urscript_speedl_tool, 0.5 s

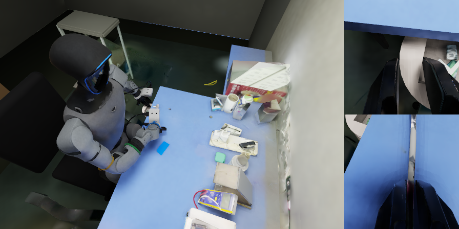R -80 768 474, 0 68 73, 100 -1 1, 8. L -128 812 629, 58 81 -10, -15 -1 -99, 20. Camera 782, 1 82 57, 100 -1 0

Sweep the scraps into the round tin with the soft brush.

speedl(in_tool([0.000, -0.008, 0.000, 0.01, -0.01, -0.01]), a=5) # right
rq_move(255) # right
speedl(in_tool([0.000, 0.000, 0.000, 0.00, 0.00, 0.00]), a=5) # left
rq_move(255) # left
